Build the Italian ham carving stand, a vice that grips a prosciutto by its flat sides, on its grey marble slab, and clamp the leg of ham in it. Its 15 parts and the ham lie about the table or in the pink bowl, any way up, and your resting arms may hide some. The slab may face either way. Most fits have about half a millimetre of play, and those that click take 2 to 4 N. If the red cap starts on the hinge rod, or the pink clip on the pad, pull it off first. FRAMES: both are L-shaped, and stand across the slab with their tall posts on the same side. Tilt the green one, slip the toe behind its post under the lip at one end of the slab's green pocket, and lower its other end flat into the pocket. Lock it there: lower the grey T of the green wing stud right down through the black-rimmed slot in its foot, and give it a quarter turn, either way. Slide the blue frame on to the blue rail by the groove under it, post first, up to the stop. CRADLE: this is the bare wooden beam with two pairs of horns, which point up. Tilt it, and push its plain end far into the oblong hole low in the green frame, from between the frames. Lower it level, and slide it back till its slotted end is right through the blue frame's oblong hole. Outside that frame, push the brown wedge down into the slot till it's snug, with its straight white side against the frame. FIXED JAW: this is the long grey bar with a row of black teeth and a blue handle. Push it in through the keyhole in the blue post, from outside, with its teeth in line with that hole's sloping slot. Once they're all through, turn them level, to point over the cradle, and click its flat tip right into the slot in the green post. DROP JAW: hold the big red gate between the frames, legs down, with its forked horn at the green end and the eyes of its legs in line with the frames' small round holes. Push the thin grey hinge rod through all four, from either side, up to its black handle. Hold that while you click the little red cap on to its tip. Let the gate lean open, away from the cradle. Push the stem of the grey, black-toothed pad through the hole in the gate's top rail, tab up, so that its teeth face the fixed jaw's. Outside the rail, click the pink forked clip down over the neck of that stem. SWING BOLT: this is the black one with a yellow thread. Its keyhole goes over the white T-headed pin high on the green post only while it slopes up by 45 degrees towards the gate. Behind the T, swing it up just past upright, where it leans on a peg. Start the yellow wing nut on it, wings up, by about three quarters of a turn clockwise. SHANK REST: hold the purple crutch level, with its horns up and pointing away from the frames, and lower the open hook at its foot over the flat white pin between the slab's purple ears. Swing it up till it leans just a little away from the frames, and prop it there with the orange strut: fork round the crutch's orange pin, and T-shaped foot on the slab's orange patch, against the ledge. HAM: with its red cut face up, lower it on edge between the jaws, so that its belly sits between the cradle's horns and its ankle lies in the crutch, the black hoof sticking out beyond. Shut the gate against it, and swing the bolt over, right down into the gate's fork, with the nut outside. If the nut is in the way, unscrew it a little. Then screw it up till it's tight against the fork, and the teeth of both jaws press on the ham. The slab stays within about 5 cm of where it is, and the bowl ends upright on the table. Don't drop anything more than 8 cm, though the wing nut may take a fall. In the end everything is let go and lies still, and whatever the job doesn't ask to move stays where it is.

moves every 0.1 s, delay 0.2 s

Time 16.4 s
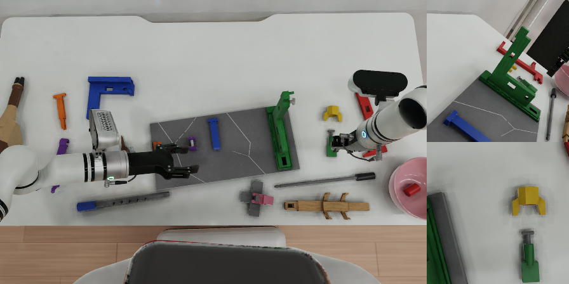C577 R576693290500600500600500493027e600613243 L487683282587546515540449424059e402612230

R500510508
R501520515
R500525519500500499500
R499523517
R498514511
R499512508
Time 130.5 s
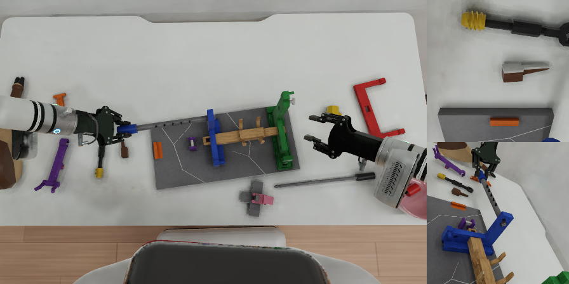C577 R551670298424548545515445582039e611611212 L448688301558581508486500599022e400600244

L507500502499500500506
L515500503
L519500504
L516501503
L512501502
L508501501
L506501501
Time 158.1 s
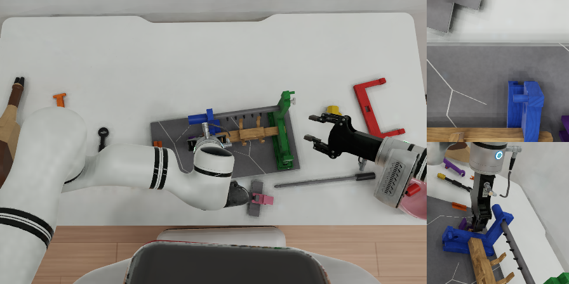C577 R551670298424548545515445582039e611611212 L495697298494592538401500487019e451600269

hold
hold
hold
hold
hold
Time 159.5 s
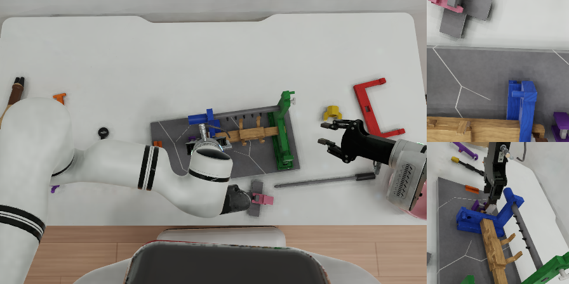C577 R559672295429557542507447584030e615605211 L495688294497593537401503484031e447597271

R533509488497497487500 L492488505500491491500
R533509487496497487500 L490491505500490491500
R534510486495497487500 L490493504499490490500
R532509488496497487500e506487501 L490494504499491491500
R531509488496496488500 L489495505499490491500
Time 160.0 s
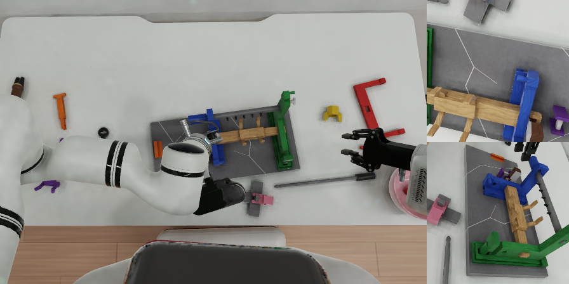C577 R573677289441572535494452588029e619597211 L492682295505593536406516470031e438596271

R533509487496496487500 L489495504498490491500
R533508488496497488500 L488496504498491491500
R532508489495496488500 L487496503498490491500
R533508488495496487500 L486496502497489491500
R533508489495496488500 L487496503498491491500
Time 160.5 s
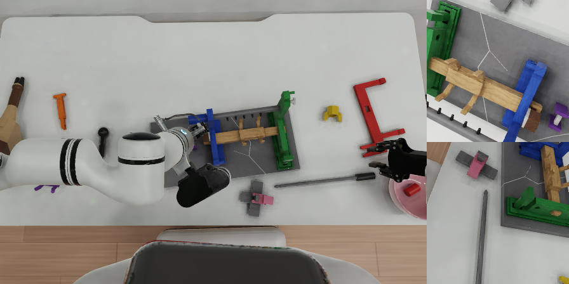C577 R589682283455586526480462590029e622591212 L488680297514593535416530455031e424596267

R532508488495496488500 L485497502497491491500
R534508489495496487500 L484497501496490491500
R533508489495496488500 L484496501497490492500
R532507490495496489500 L484497500496490491500
R534508488494496488500 L483496499495490490500
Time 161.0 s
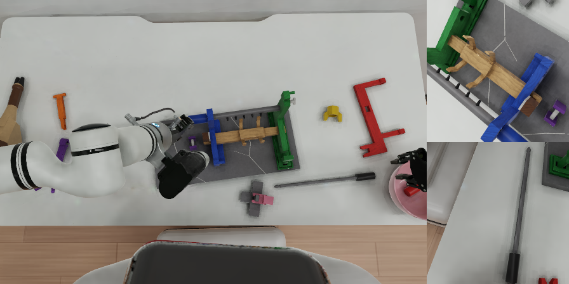C577 R605686277473595516467476591029e624586216 L482677298524591534431540440031e411596259

R532507489494496489500 L483497500496491492500
R532507489494496489500 L483497498496491492500
R534508488494496488500 L483496497495490491500
R533507489494496489500 L482496498495490492500
R518503495497497494500 L480496497494489491500
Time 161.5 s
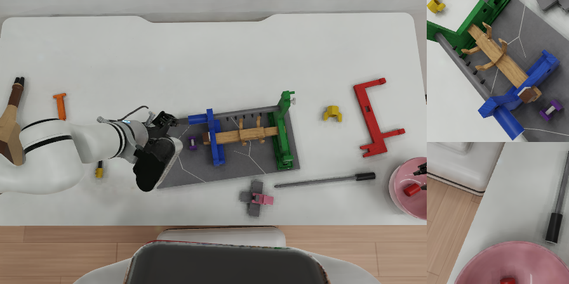C577 R621691271491600504458492590029e624584220 L475675297533589532449545427031e400594250

R506500500 L477495495493488488500
L473495494491486488500
L473495493490485488500
L475494492490486488500
L476494491489486488500
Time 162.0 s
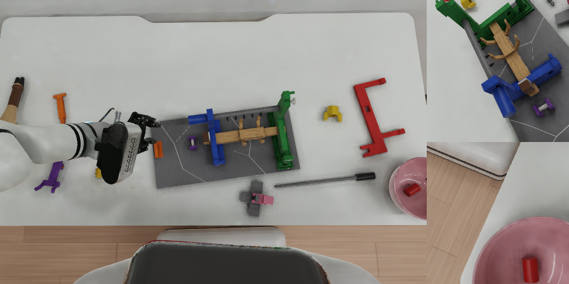C577 R627692268499600500455499589029e624584222 L466672295545585529473544414031e390589237

L477495490489486488500e492500473
L479495489489487488500e495503474
L481497486487487488500
L483497486487488488500
L489499491492493493500
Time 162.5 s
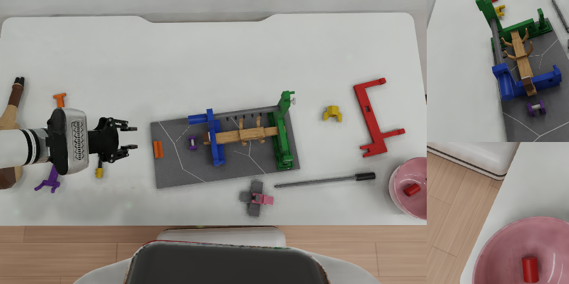C577 R627692269499600500455499589029e624584222 L456668291557578526502530405031e386587225

L491500492492494494500
L493499492492494493500
L491500492492493493500
L495501494495496496500
L496501495496496496500
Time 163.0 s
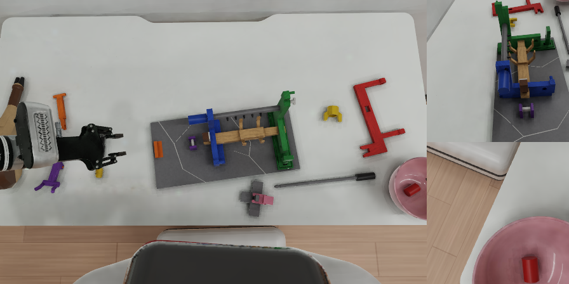C577 R627692269499600500455499589029e624583222 L450667287564573522518514403031e386589220

L496501495495496495500
L495502494494496495500
L495502494494496495500
L496502494494496496500
L498502496497497498500
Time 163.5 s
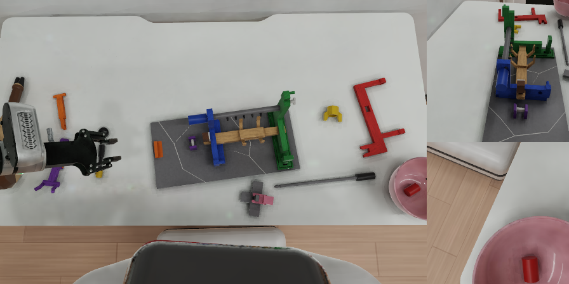C577 R627692269499600500455499589029e624583222 L448667284569570521525504403032e386590218

hold
hold
hold
hold
R496510499500499500505
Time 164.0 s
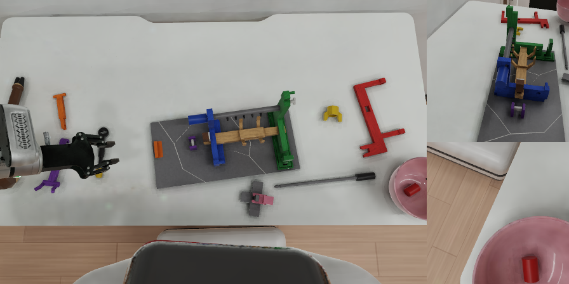C577 R627692269499600500455499589029e624584222 L447668283570569521529500404032e386591218

R493520497499498500505
R490526496499498501500
R491525498499498501500
R494516499
R495514500
R497514500500499501500
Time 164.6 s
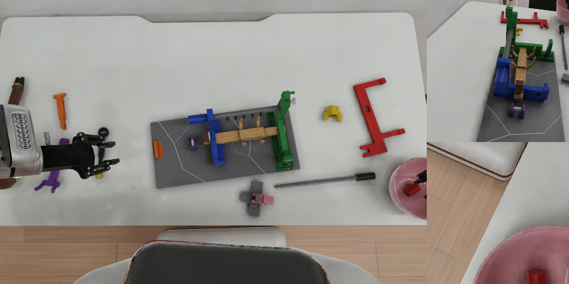C577 R625701267499600499452500588034e622589224 L447668283570569521528500404032e386591218

R496515499
R496512500
R496507500
R498506500
R499507500
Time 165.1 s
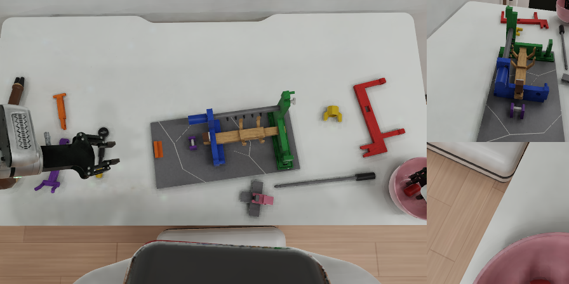C577 R624706267498600499451500587034e621594225 L447668283570569521528500404032e386591218

R499507499
R498507500
R499508500
R498506500
R498503500
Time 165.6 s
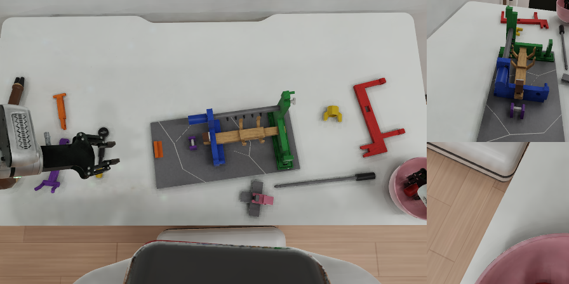C577 R624709267498600499451500587034e620595225 L447668283570569521528500404032e386591218

R498502500
hold
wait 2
R499500500500500500466
R500500500500500500466
R500500500500500500478
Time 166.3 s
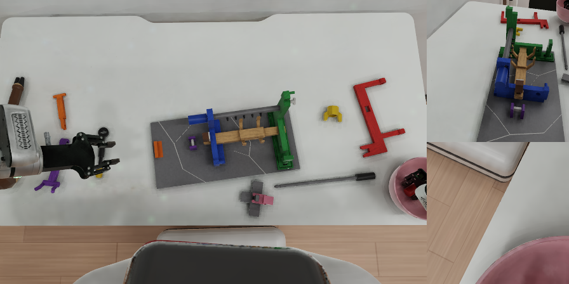C577 R624711267498600499451500587028e619596226 L447668283570569521528500404032e386591218

R499500500500500500480
R500500500500500500480
R500500500500500500480
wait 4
R500476500
R500453500
R504440500
R503441497
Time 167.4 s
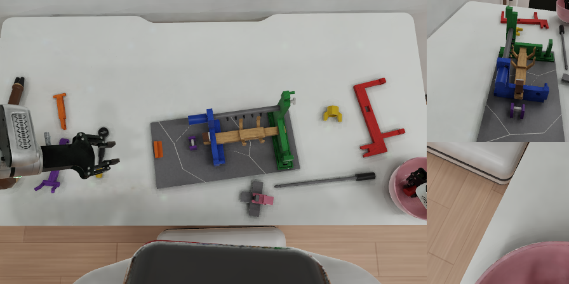C577 R622705267497600499452500587021e621593225 L447668283570569521528500404032e386591218

R488461500499501499490
R475482503499503499490
R466492506500502500490
R466498507501502499490
R466503506500502499490
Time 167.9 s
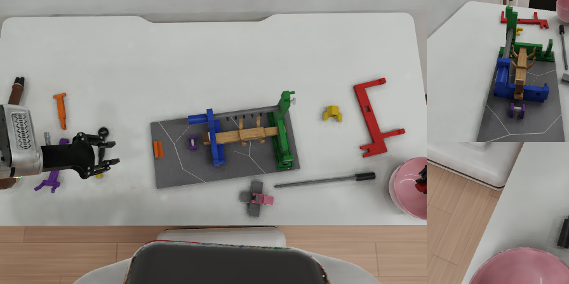C577 R616686268498600499456500590021e625580223 L447668283570569521528500404032e386591218

R463506506500501500490
R475504506
R475504504500501500490
R471506503500503499490
R461507505500501501490
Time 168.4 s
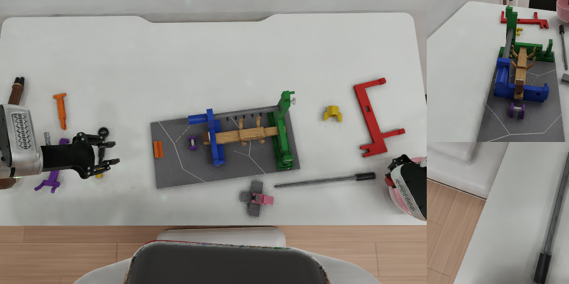C577 R601687271499600499460500592021e623584228 L447668283570569521528500404032e386591218

R474505504
R475505503500501500490
R470506502500503499490
R461507502500501501490
R474504502
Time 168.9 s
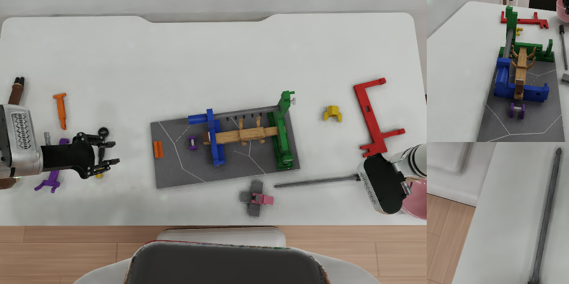C577 R587690272499600499466501594021e619590235 L447668283570569521528500404032e386591218

R475504501500501500490
R470505500
R460506500501501500490
R474504500
R474503499500500500490
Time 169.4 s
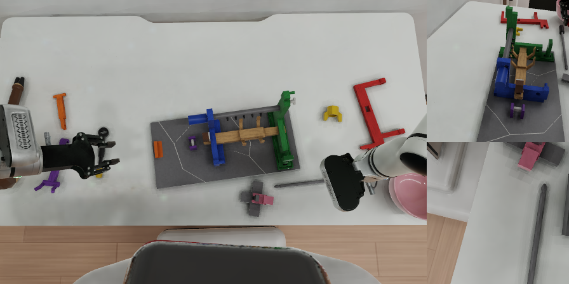C577 R571693273499600499470500595021e613598242 L447668283570569521528500404032e386591218

R470504498500502500490
R460505498500502501490
R474503498
R474502497500501500490
R471503496
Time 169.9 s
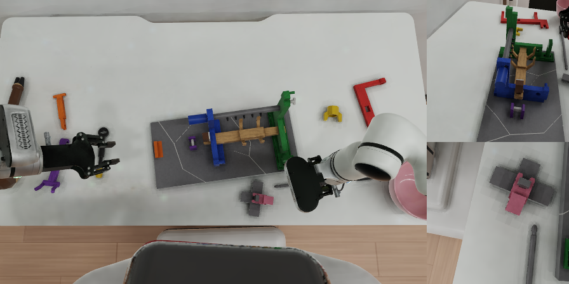C577 R556695272499600500473500596021e603606248 L447668283570569521528500404032e386591218

R461504495500501500490
R475503497
R475502496500501500490
R472503494500503499490
R462503492500502500490
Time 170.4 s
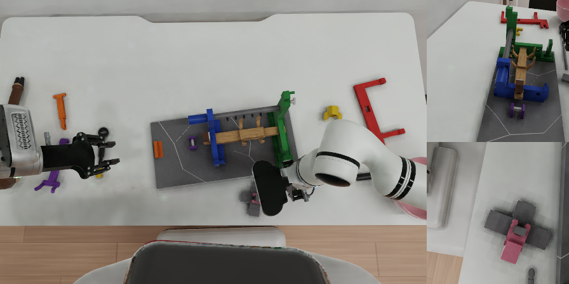C577 R542696270499600500477500597021e592612253 L447668283570569521528500404032e386591218

R475502495
R475501495500502500490e479503507
R471503493501504500490
R462503491501502501490
R476502493
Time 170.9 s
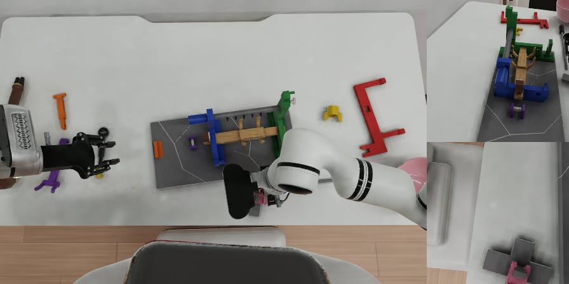C577 R528698267500600500483500599021e580616256 L447668283570569521528500404032e386591218

R476502493500501499490
R472504492500503499490e471498508
R465504490500503500490e469496509
R476503493
R484508495
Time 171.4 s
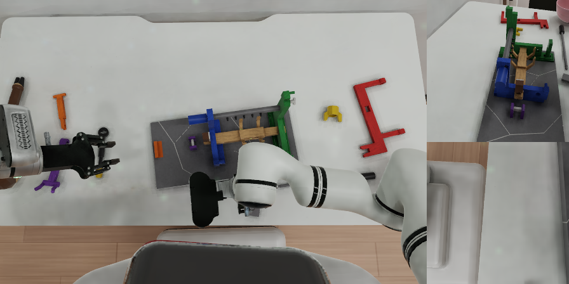C577 R513699263500600500488499599021e567618258 L447668283570569521528500404032e386591218

R489513496500501500490
R491513497e491495505
R492511498e492492508
R494508500
R496506501500501500490
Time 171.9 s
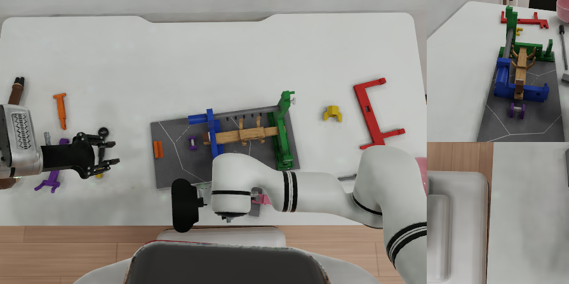C577 R506704260499600500490500599021e559617259 L447668283570569521528500404032e386591218

R495506498
R496506498e493493507
R496506499500501499490e493491508
R497505501
R499503502
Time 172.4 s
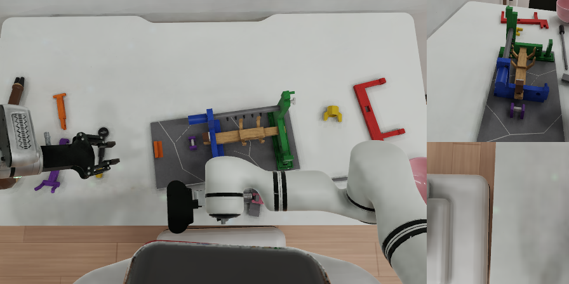C577 R503707259499600500491500600021e556615260 L447668283570569521528500404032e386591218

hold
hold
hold
R500502500
R500505499501500501490
R501506499
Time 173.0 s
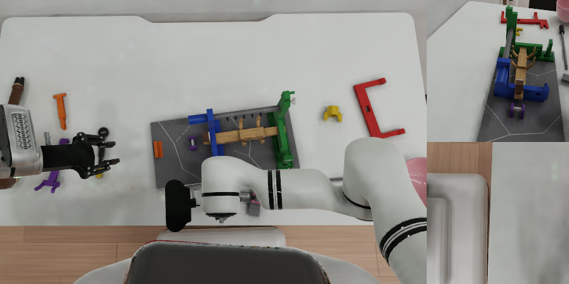C577 R503709260500600500492500600021e555614261 L447668283570569521528500404032e386591218

R501506499e502495505
R501506500500500501490e500493507
R502506502
R502504503
hold
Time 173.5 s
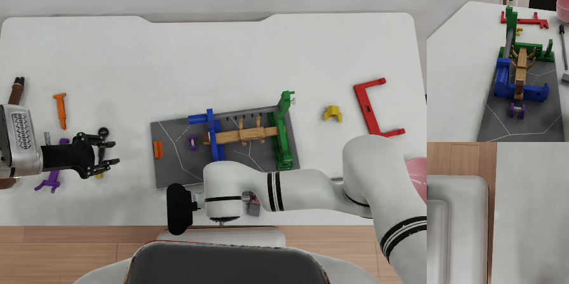C577 R502711259498600501491499600021e555614262 L447668283570569521528500404032e386591218

hold
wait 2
R500500500500500500515
R500500500500500500515
R500500500500500500512
hold
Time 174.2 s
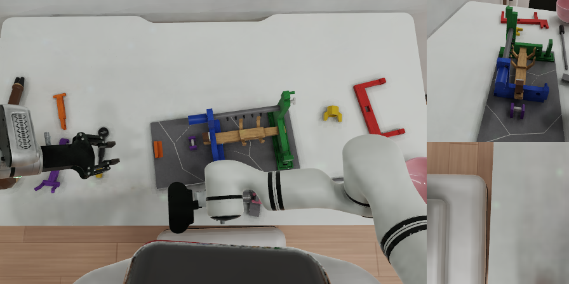C577 R503712259499600501491499600026e555613262 L447668283570569521528500404032e386591218

hold
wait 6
R506478502500502500500
R512456503501504500500
R528455512503510501500
R542465516503515500500
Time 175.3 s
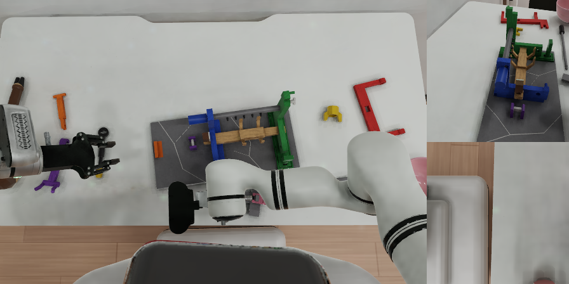C577 R504707259498600501494499600034e558612263 L447668283570569521528500404032e386591218

R546477516503515499500e544485507
R539484513503513500500e538487502
R536487511502512501500
R524492508501508500500
R524493509502509500500
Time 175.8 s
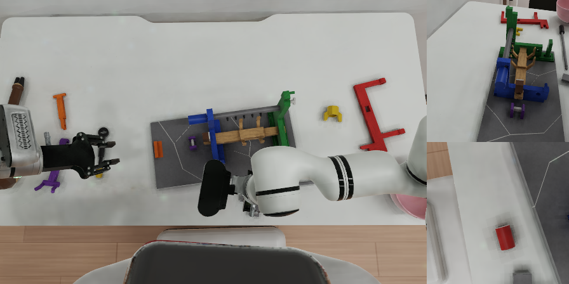C577 R521692265498600506516495599034e575605267 L447668283570569521528500404032e386591218

R528492509502511501500
R537492512503513500500
R537493513503514501500
R537493512502514501500
R537494512502514501500
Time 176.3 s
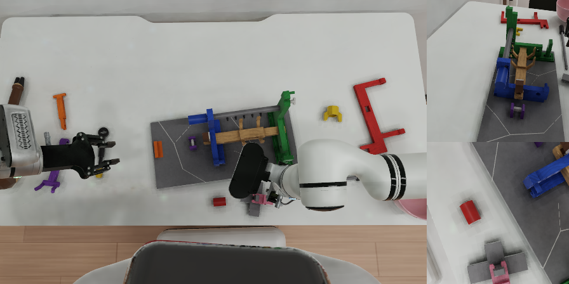C577 R535688270498600509535492593034e590602263 L447668283570569521528500404032e386591218

R536495511502513501500
R537496510502513501500
R536497510502513501500
R536498510502514502500
R537499510502514502500
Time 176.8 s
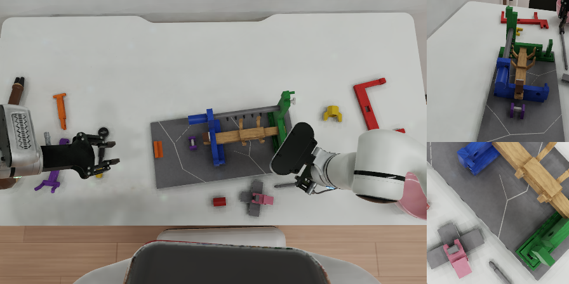C577 R552686276498599513555490583034e605596254 L447668283570569521528500404032e386591218

R537500510502514501500
R537501510502514501500
R537502510502513502500
R537503509502513502500
R537504509502514502500
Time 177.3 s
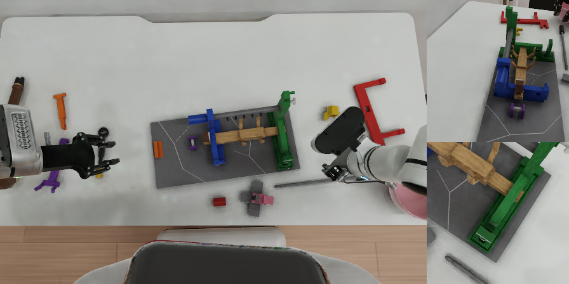C577 R569685282498598518573490567034e616590243 L447668283570569521528500404032e386591218

R537505510502514502500
R537506510502514502500
R536508509502513503500
R536509509502513503500
R534509508502513502500
